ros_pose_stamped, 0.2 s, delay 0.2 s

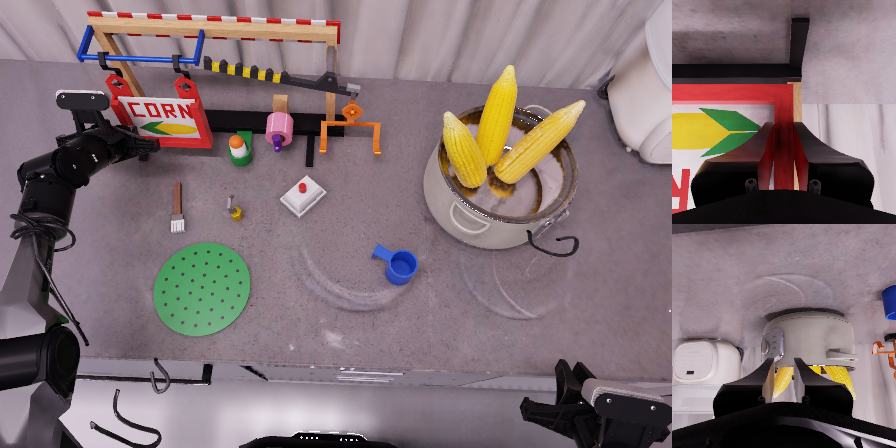R 199 -326 172, 81 -10 -58, 12 99 0, 16. L 600 381 112, 77 0 -64, 0 100 1, 14. Camera 139 0 772, 40 -1 -91, 3 -100 2
right_pose: {position: {x: 0.1987, y: -0.3264, z: 0.1719}, orientation: {x: 0.055, y: 0.887, z: -0.026, w: 0.458}}
right_gripper: {position: 0.0165}
left_pose: {position: {x: 0.6001, y: 0.3808, z: 0.1122}, orientation: {x: 0.002, y: 0.905, z: 0.002, w: 0.426}}
left_gripper: {position: 0.0139}

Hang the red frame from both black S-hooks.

right_pose: {position: {x: 0.1988, y: -0.3264, z: 0.1720}, orientation: {x: 0.055, y: 0.887, z: -0.026, w: 0.458}}
left_pose: {position: {x: 0.6097, y: 0.3786, z: 0.1055}, orientation: {x: 0.000, y: 0.886, z: 0.001, w: 0.464}}
left_gripper: {position: 0.0000}
